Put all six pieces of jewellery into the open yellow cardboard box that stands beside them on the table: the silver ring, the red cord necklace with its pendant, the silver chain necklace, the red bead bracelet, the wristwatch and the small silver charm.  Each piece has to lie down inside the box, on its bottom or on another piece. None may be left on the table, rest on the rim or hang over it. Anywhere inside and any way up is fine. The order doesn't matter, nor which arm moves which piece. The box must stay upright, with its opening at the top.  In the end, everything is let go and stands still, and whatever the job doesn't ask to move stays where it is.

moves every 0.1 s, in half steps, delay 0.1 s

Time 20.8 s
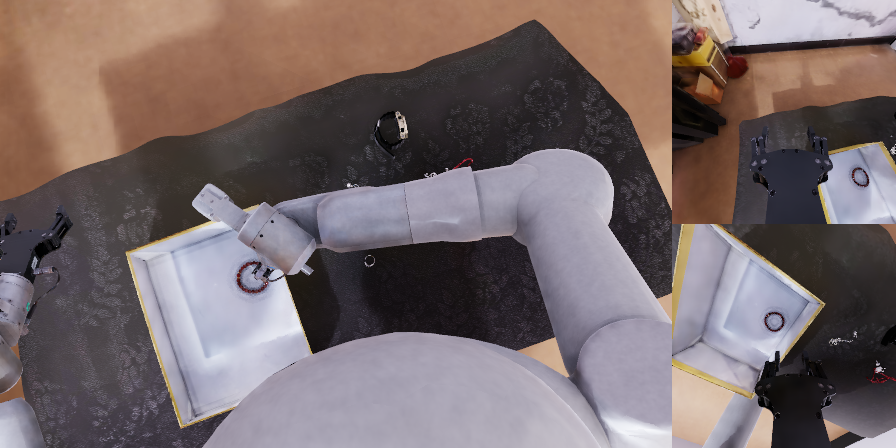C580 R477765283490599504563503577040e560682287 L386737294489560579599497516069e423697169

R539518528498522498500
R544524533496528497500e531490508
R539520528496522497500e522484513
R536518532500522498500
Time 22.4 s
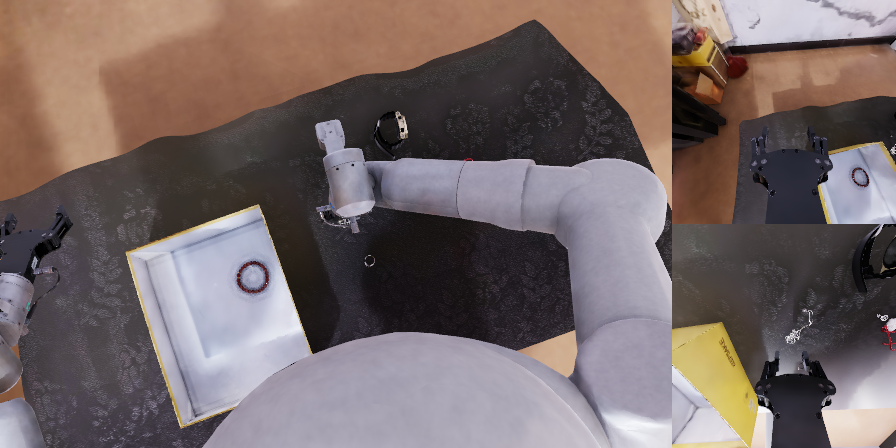C580 R504788303499600501598501520040e573684285 L386737294489560579599497516069e423697169

R500530500498512500500
R498526498498508500500
R498522500498506500500e491518484
R498518502500506500500e493518484
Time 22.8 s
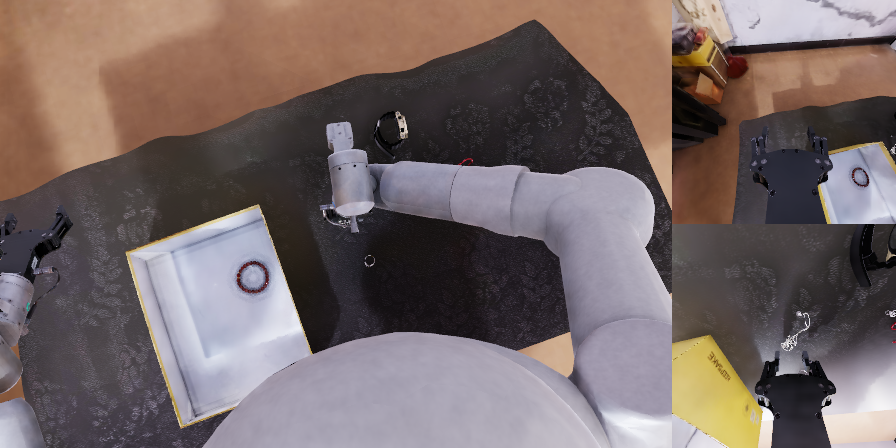C580 R505793304500600500599500514040e571686284 L386737294489560579599497516069e423697169

R499514496
R498512498500504500500
R498510502
R496510501500504502500
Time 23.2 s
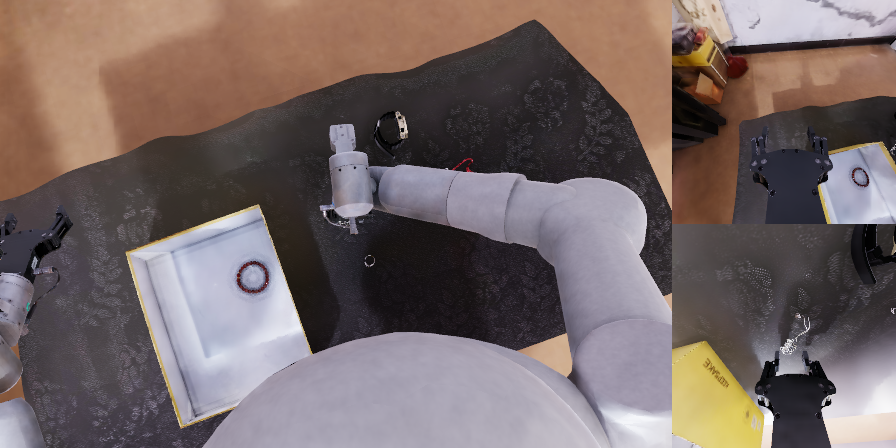C580 R505796304500600500600500510040e570689281 L386737294489560579599497516069e423697169

R498510502
R498508500
R498504500
R496500499
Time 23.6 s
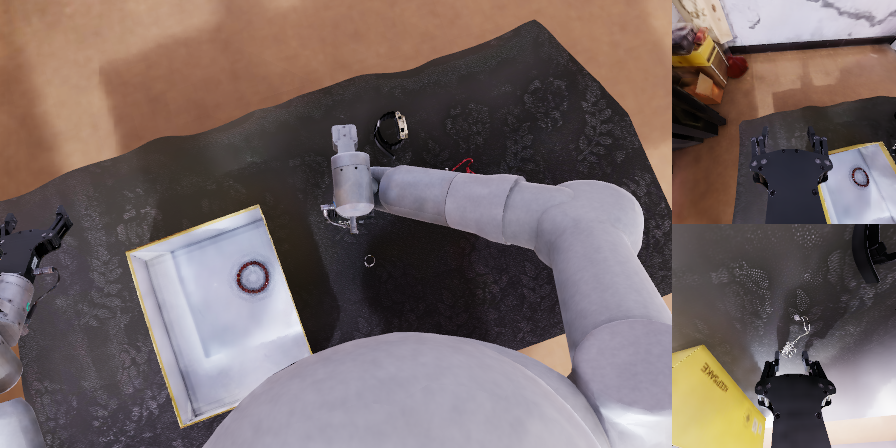C580 R505798304500600500600500508040e569689281 L386737294489560579599497516069e423697169

hold
hold
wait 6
R496504499500502498500
R494508501
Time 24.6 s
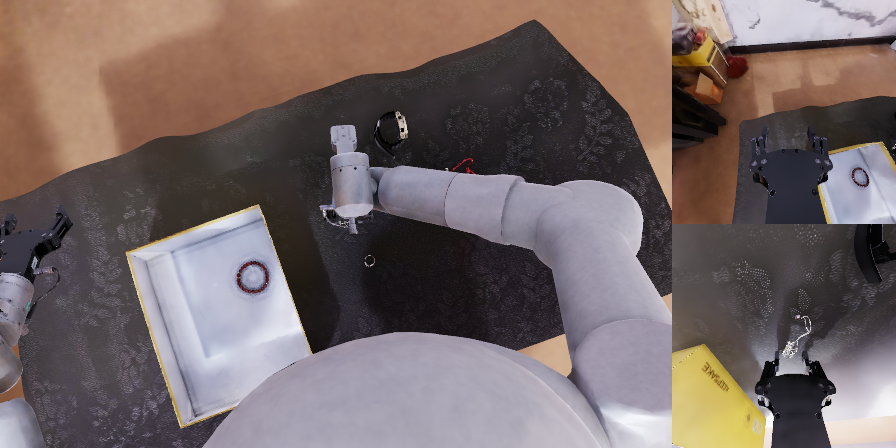C580 R505798304500600500600500508040e568689281 L386737294489560579599497516069e423697169

R494508501
R498506500
R498506500
R498510500
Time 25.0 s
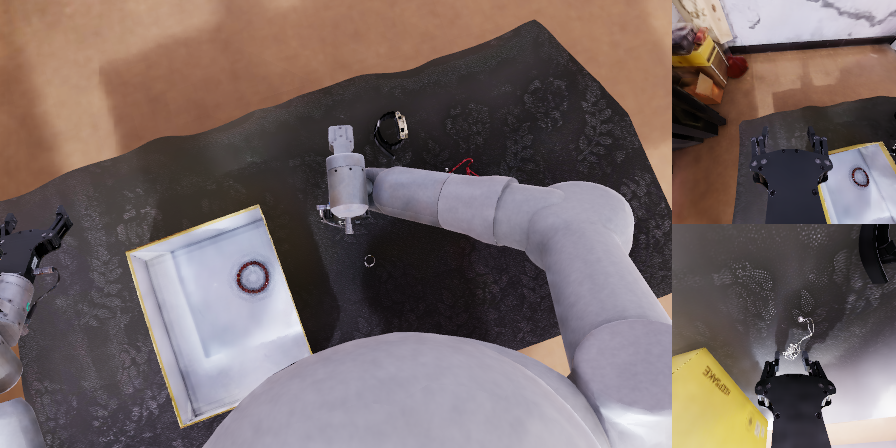C580 R504799304500600500600500508040e566690281 L386737294489560579599497516069e423697169

R498510500
R500508498
R500506498
R500506498
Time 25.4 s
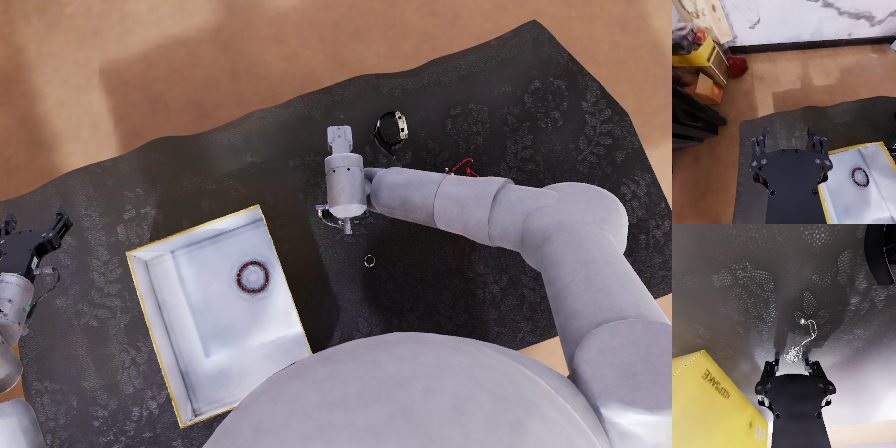C580 R503800304500600500600500508040e565690280 L386737294489560579599497516069e423697169

R500506498
R500506498
R500500500
hold
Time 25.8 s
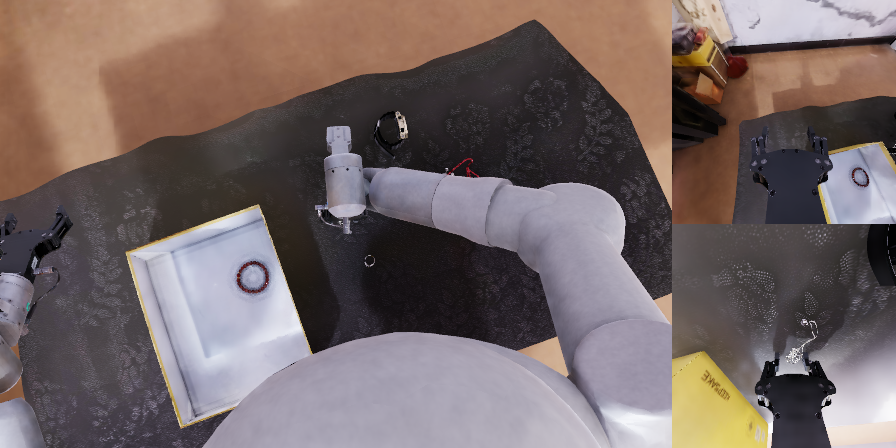C580 R503801304500600500600500508040e564690280 L386737294489560579599497516069e423697169

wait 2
R500502500
hold
R500504500500500500495
R502504500500500500495
R502504498500500500494
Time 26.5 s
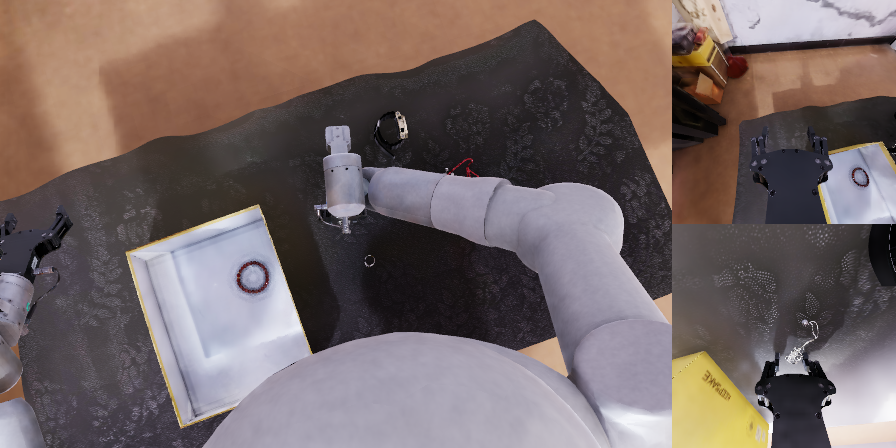C580 R502801305500600500600500508037e564690280 L386737294489560579599497516069e423697169

R504506499500500498494
R506506499500500498494
R506504499500500498494
R508504500500500498494
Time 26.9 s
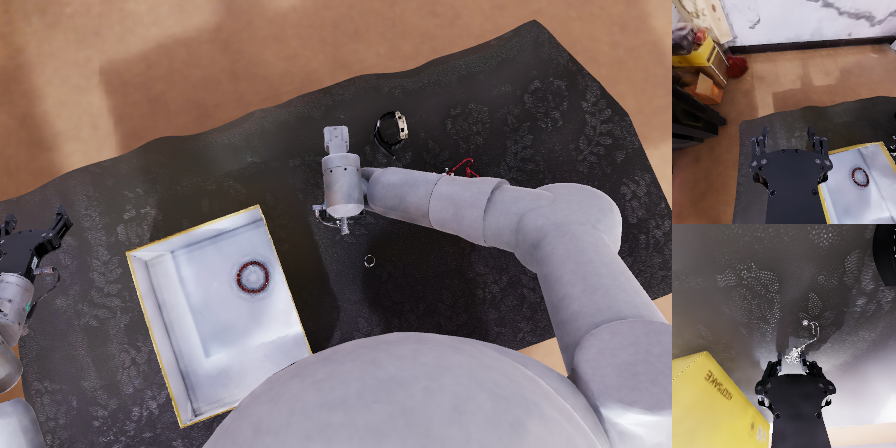C580 R502801304499600500600501508031e563690280 L386737294489560579599497516069e423697169

R508504500500500498494
R508504500500500500494
R508504500500500500494
R508504500500500498494
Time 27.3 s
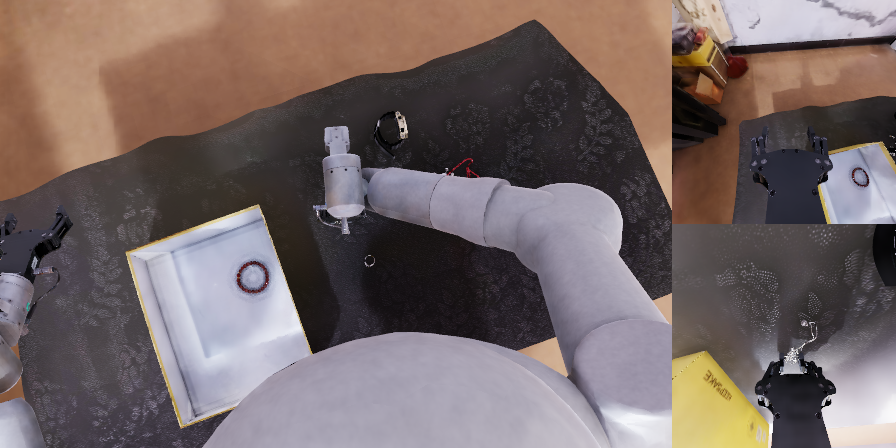C580 R502801304499600500600501508024e564690280 L386737294489560579599497516069e423697169

R506502499500500498494
R506502499500500498495
R506504499500500498495
R504504501500500500507
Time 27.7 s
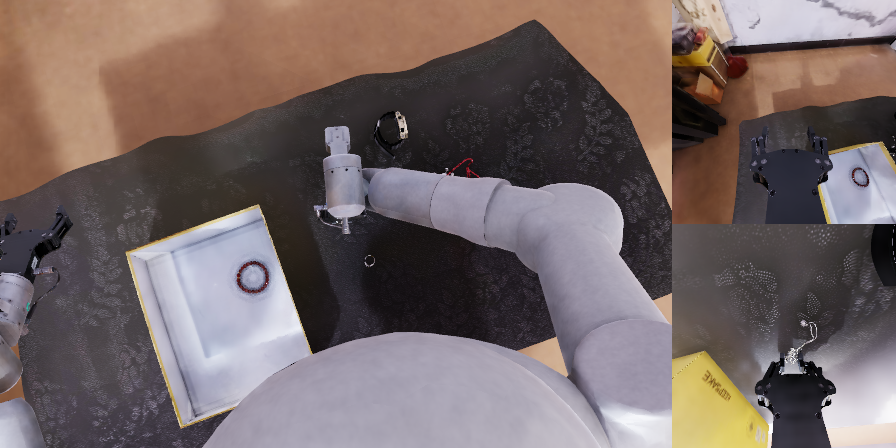C580 R502801304500600500600500508023e564690280 L386737294489560579599497516069e423697169

R504502501
R504502499
R504502499
R504502501
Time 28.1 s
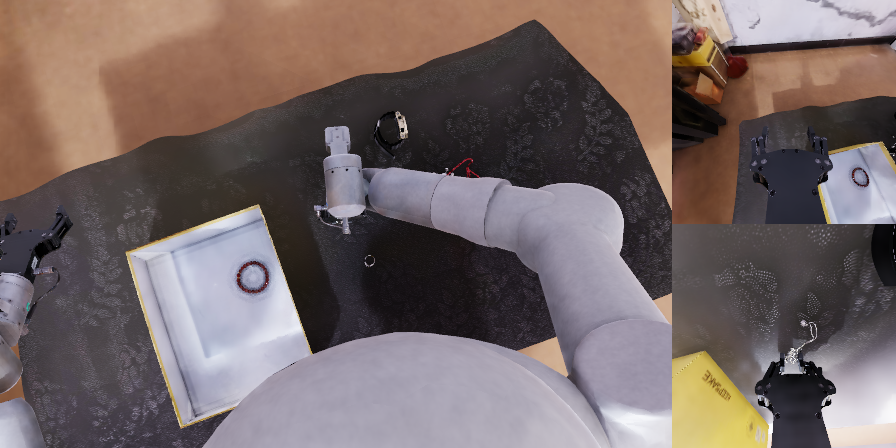C580 R502801304499600500600501508023e565690280 L386737294489560579599497516069e423697169

R504502501
R504502501
R504502501
R504502501
R504480499500496498500
R504458499500492500500
R489436492504478503500
R482426486505468503500
